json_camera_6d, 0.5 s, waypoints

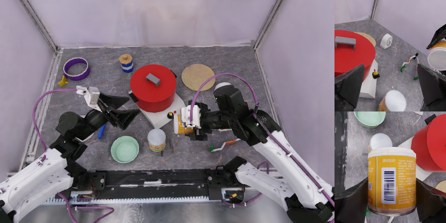R 70 44 714, -82 12 56, -2 -98 19, 66. L -131 -24 724, 77 -62 15, 53 51 -67, 87. Camera 903, 1 -47 -88
{"right": {"position": [0.070, 0.044, 0.714], "rotation": [-0.572, -0.145, -0.808, -0.019, -0.982, 0.189], "gripper": 0.066}, "left": {"position": [-0.131, -0.024, 0.724], "rotation": [-0.341, -0.601, -0.723, 0.534, 0.509, -0.675], "gripper": 0.087}}

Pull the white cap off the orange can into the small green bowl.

{"right": {"position": [0.068, 0.037, 0.714], "rotation": [-0.572, -0.121, -0.811, -0.007, -0.988, 0.152], "gripper": 0.025}, "left": {"position": [-0.047, -0.003, 0.671], "rotation": [-0.276, -0.483, -0.831, 0.194, 0.819, -0.540], "gripper": 0.087}}
